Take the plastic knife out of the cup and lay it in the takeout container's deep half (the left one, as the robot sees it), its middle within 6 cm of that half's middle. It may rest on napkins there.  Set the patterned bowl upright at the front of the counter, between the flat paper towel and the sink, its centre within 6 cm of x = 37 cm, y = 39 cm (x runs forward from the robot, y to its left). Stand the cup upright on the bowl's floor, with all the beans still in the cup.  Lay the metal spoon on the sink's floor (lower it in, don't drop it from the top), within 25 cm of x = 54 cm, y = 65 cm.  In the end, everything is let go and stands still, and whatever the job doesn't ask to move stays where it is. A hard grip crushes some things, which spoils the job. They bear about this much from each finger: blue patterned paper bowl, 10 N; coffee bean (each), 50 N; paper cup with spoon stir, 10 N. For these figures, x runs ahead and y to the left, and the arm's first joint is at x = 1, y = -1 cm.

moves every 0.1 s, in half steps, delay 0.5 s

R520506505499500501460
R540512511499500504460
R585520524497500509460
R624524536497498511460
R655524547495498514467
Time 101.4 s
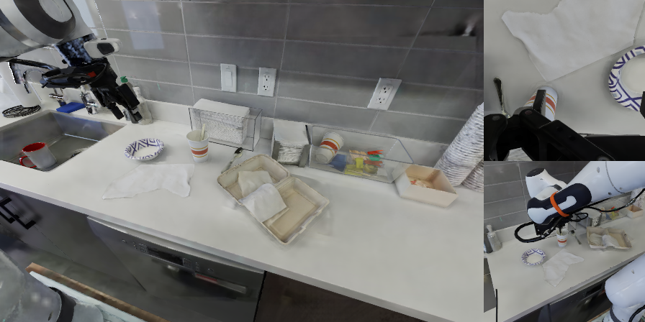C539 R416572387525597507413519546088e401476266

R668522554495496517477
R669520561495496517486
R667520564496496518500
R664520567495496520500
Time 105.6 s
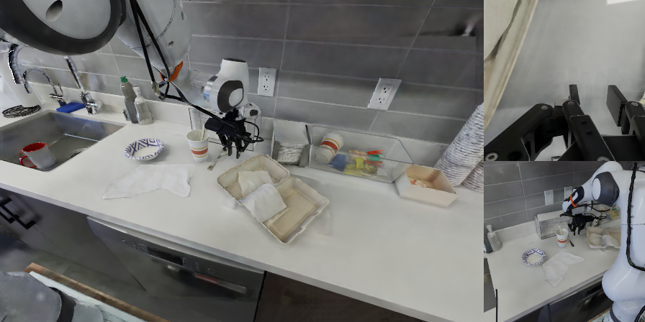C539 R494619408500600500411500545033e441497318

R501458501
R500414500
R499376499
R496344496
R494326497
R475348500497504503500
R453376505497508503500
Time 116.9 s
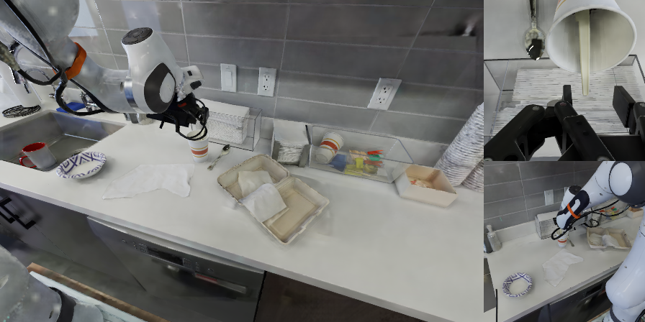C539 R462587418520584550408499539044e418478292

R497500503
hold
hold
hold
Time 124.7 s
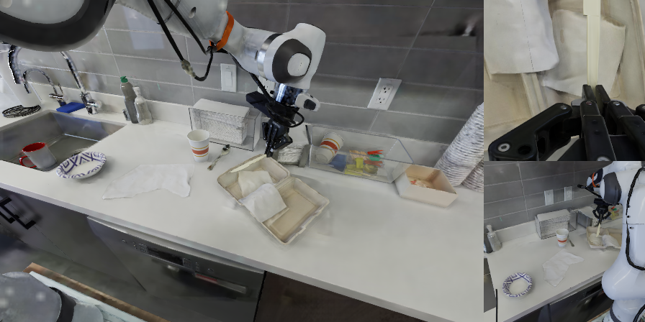C539 R524600378479597488455502589007e448498313

R502516516508498500493
R502504516508498500493
R502500516508498500493
R502500516508498500493
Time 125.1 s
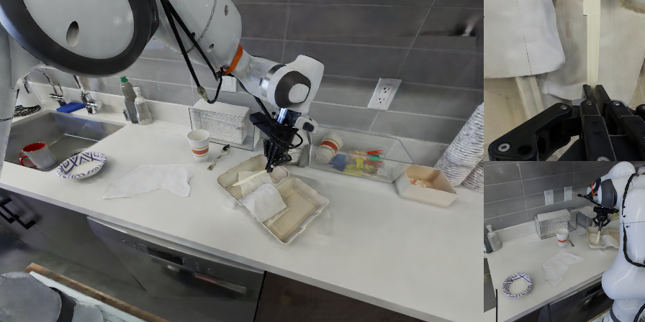C539 R525614378478596486456503590007e452504317

R500500514508498500493
R500502514508498500493
R500502514508498500493
R500502514508498500493
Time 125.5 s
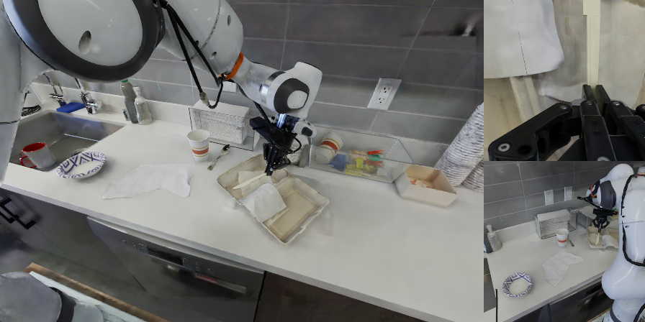C539 R525615378478596486456503590007e453505318

R500502514508498500493
R500502514508498500493
R499502510506498500493
R499502504
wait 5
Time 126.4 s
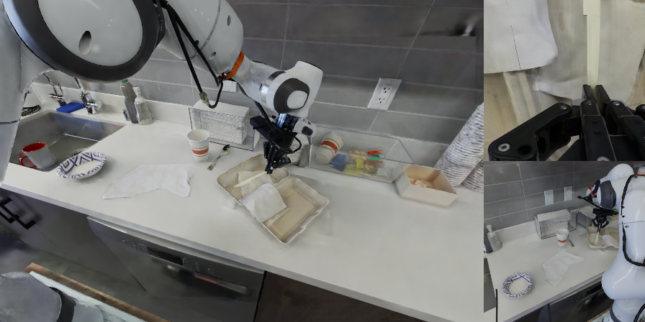C539 R525615380478597488456501590007e453505318

R499502496
R499502496
R499500496
R499500496
R499500496500500500525
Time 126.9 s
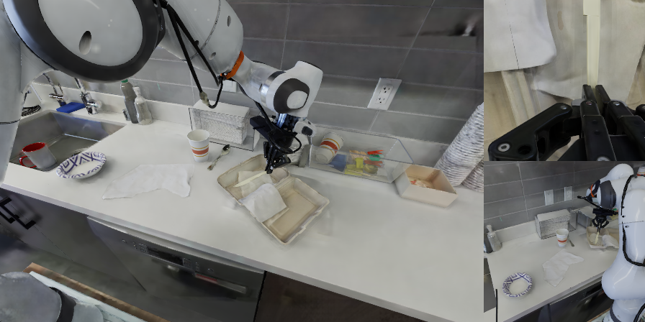C539 R525615380478597489455500590007e453505318

R499500496500500500525
R499500496500500500524
R500500494500500500514
R500500494500500500506
R500500494
R499500496
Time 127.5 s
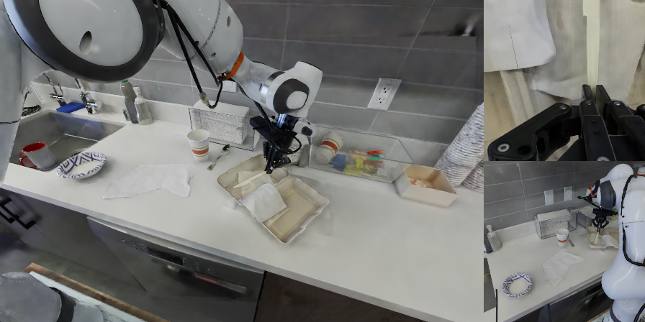C539 R525615380478597489455500589017e453505318

R499498496
R500498497
hold
hold
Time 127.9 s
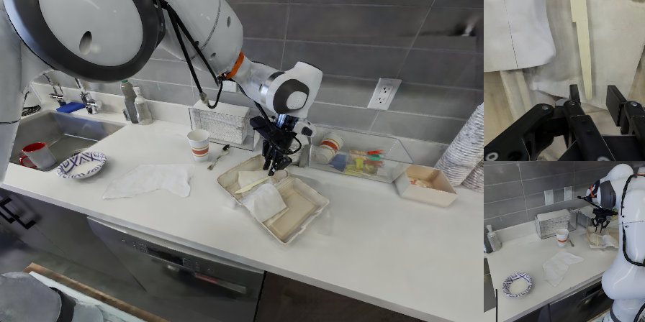C539 R525616380478597489455500589032e452505318

hold
R500474497
R500452497
R492412500504494499500
R484378502508488500500
R465380505521472498540
R448396505531458497540
R428432505541448498540
R418462507548442496540
R414480506551438494534
R415486501552436492526
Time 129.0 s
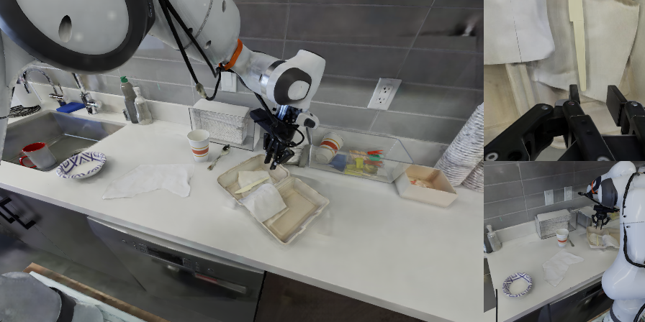C539 R526606382480598492452497588034e450501315

R415484501552434492517
R417480503554434491508
R419476506554434491500
R422476506555436489500
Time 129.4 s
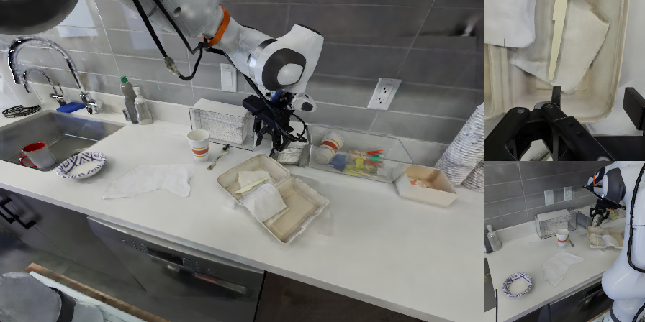C539 R517596386482598510428480566071e443491306

R424476507555436489500
R427476510555434489500
R427476513554434488500
R424474515555434489500
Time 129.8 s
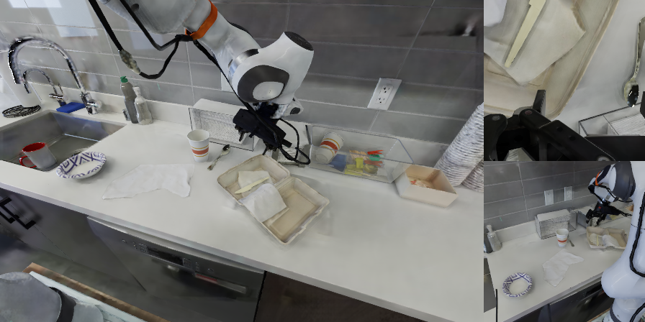C539 R506595389478593531411468531088e438485299

R422472517554432491500
R422470517555432492500
R423470520555432492500
R423474522556432493500
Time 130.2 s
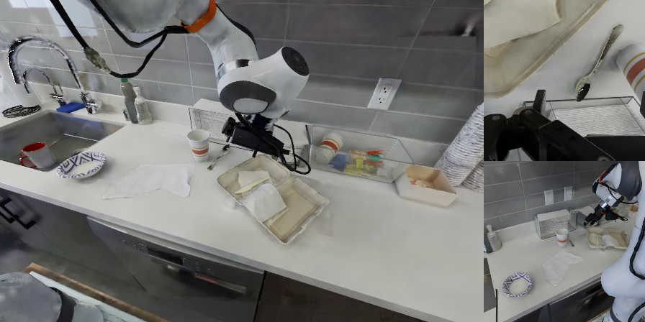C539 R498594391470584545405468497088e435483295

R419492535549440495500
R417510548544448495500
R429522551530464498500
R440526550518478501500
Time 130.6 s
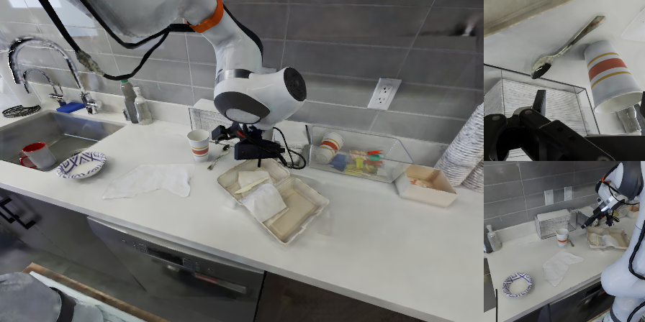C539 R485592393455570555413481454088e435483294

R464514537511488503500
R485502527507492501500
R499494518504496499500
R505488518
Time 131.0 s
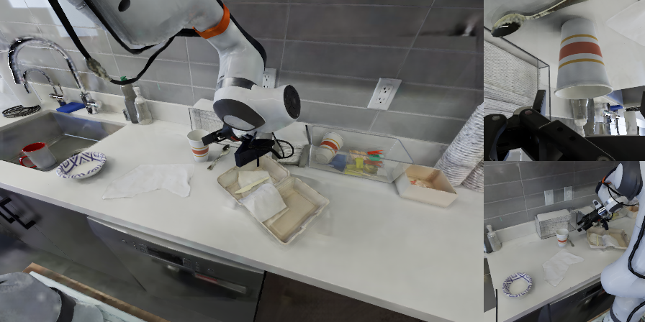C539 R474593398443560556428497430088e437484296

R505488518
R503486517
R503488517
R503488517
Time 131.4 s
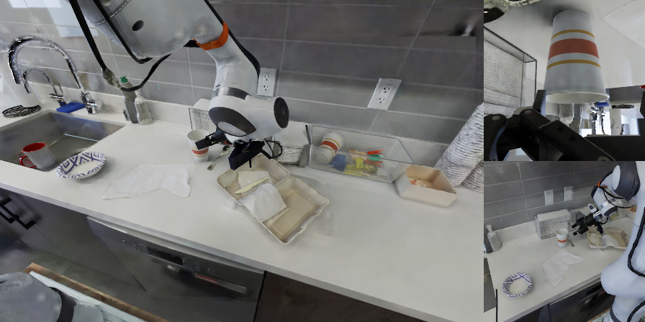C539 R469596400440558555431498427088e439485299

R503488517
R503488517
R503488517
R503490514
R502494510
R501498504
hold
R503502497
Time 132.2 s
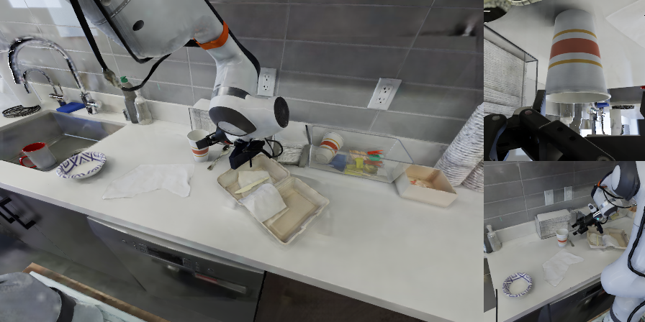C539 R469596401440558555431499427088e439485299

R501502496
hold
hold
hold
